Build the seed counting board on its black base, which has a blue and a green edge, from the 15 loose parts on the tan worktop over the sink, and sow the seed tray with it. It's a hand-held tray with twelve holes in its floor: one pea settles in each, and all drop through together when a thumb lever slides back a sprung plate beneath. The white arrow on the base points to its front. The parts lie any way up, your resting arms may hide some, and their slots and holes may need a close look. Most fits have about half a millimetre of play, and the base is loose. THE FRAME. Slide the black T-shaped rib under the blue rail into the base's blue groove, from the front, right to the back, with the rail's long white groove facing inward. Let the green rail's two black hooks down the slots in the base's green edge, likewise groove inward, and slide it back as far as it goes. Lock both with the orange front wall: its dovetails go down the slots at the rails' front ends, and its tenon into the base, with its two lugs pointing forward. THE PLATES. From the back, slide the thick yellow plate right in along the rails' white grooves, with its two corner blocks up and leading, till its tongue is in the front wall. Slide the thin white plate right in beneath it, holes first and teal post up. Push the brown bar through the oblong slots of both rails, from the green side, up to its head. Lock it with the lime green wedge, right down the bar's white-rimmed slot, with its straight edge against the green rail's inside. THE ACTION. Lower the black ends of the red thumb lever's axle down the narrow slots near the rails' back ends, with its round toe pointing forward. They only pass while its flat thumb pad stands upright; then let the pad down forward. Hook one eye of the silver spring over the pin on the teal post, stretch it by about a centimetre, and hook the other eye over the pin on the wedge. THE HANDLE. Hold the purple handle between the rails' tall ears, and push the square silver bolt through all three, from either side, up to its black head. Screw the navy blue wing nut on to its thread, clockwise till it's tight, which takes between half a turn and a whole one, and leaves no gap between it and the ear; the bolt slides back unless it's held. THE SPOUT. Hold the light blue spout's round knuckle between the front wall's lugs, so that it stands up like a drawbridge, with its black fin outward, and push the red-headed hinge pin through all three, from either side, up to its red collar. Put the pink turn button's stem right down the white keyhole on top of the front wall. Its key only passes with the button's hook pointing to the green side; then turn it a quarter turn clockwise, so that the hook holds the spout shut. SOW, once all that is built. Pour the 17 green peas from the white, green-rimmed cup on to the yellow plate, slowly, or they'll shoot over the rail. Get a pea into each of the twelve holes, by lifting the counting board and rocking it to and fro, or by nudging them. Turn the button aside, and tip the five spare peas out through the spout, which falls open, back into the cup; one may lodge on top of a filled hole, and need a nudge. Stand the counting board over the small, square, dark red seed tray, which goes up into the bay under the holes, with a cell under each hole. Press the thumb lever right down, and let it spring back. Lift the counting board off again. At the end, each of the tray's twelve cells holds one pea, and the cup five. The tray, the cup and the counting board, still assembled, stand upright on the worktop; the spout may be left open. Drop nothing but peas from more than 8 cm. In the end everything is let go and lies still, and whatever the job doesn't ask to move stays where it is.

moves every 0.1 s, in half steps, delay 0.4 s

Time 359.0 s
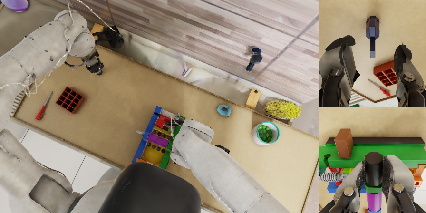C578 R515733263500600501460500408021e560635207 L443741337501600500548499412046e406640277

hold
hold
L501518502
L501532502
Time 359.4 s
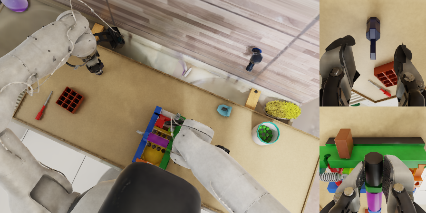C578 R515733263500600501460500408021e560635207 L443742337500600499548500412046e407641278

L499536498
L499530496
L499516496
L498514499
L498514499
L498514499
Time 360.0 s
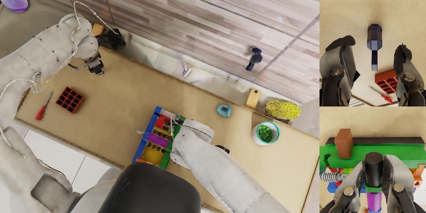C578 R515733263500600501460500408021e560635207 L443747337500600500548500412046e408642280

L499514498
L499514498
L499510498
L499508498
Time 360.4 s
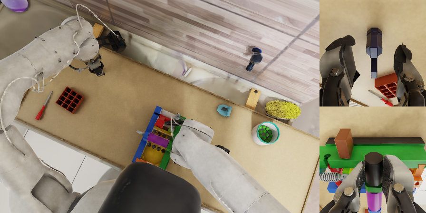C578 R515733263500600501460500408021e560635207 L443750337500600500548500412046e408643281

L499510498
L499508498
L499504498
L499500498498498501460
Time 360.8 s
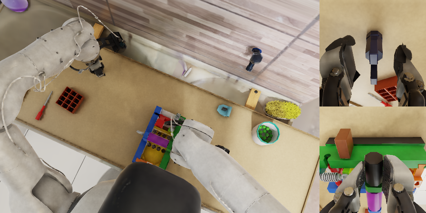C578 R515733263500600501460500408021e560635207 L443752337500600500548500412046e409644282

L499500498500498500460
L498500501500500500466
L500500500500500500479
L500500500500500500479
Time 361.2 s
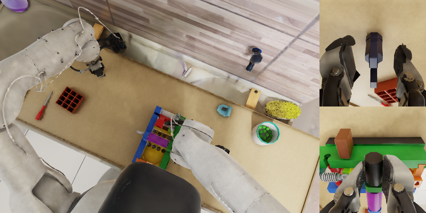C578 R515733263500600501460500408021e560635207 L443753337500600500548500412040e409644282

L500500500500500500479
hold
hold
hold
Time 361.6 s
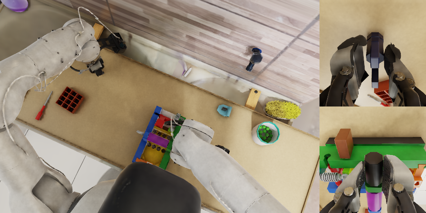C578 R515733263500600501460500408021e560635207 L443753337500600500548500412021e409644282

hold
L500482500
L499464498
L504452478491494492490
L507452456481486485490
L508474445476484482490
L513496440475484480490
L514506435473484479490
L515506435473484479490
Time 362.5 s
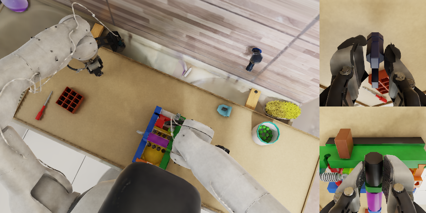C578 R515733263500600501460500408021e560635207 L444746333503600494551493414021e406642279

L519506438473484481490
L520504437473484481490
L522500441473484479490
L522496443471484480490
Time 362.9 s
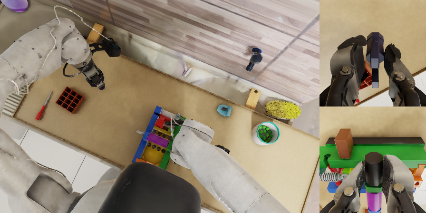C578 R515733263500600501460500408021e560635207 L447745320520595476558469425021e399644277

L525492444473484479490
L525492446473482479490
L526488450473482479490
L525484453473484481490
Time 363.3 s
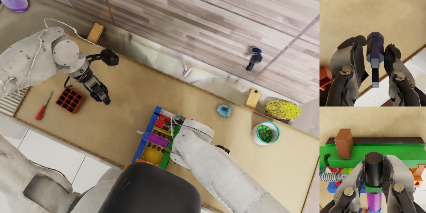C578 R515733263500600501460500408021e560635207 L452745308537584461560446441021e391648277

L526480456473484479490
L527478458473484479490
L524478463473484479490
L525474467473484479490
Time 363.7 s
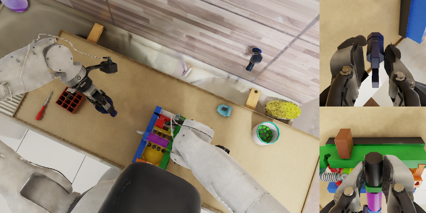C578 R515733263500600501460500408021e560635207 L458743297555568452557427461021e384653276

L525474471473484479490
L523472472473484479490
L522472476473484479490
L521472481474484477490
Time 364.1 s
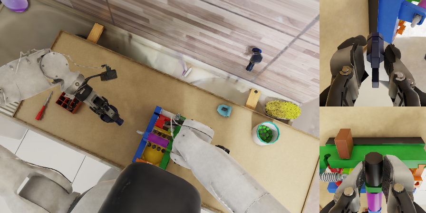C578 R515733263500600501460500408021e560635207 L463738289570548448548414484021e378659275

L521478485474484477490
L519482488473482479490
L514496491481488485490
L510510493489494491490
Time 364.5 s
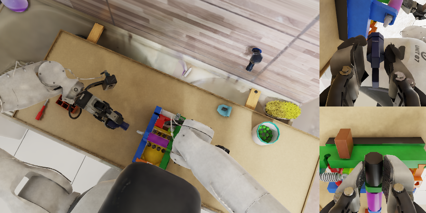C578 R515733263500600501460500408021e560635207 L468732284582526450534406507021e372665273

L510514497492494494490
L506512498494496495490
L504508499494496495490
L506508500494496495490
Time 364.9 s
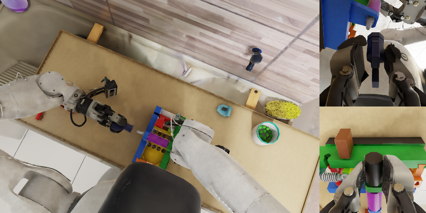C578 R515733263500600501460500408021e560635207 L472729282589507455520405524021e369673272

L506508500494496495490
L504510499495498497490
L502506499
hold
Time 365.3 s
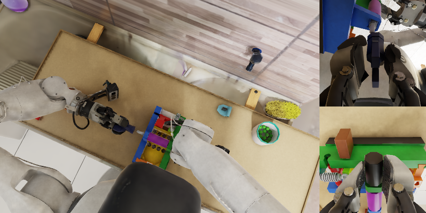C578 R515733263500600501460500408021e560635207 L473731282591502458516406529021e369676274

hold
hold
hold
L504502499502496499490
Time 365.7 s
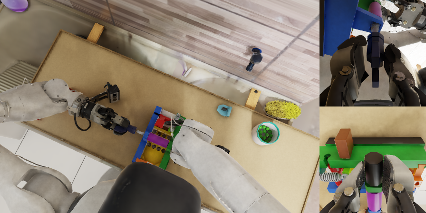C578 R515733263500600501460500408021e560635207 L474733281591500459514406532021e369677275

L506502498502494501490
L503500497
hold
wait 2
L503500497
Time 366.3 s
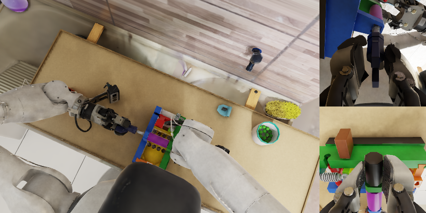C578 R515733263500600501460500408021e560635207 L475733281592500461514406531021e369677275

L507500496
L509500495
L508500493
L508500493
L509500495
